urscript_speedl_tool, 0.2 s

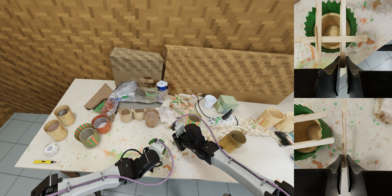R 176 741 334, -49 67 55, 76 1 65, 9. L 49 734 241, 50 62 61, 77 1 -64, 10. Camera 870, 1 73 68, 100 -2 0

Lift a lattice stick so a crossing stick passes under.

speedl(in_tool([-0.001, 0.002, 0.004, 0.00, 0.00, 0.00]), a=5) # right
rq_move(255) # right
speedl(in_tool([0.001, 0.002, -0.002, 0.00, 0.00, 0.00]), a=5) # left
rq_move(255) # left
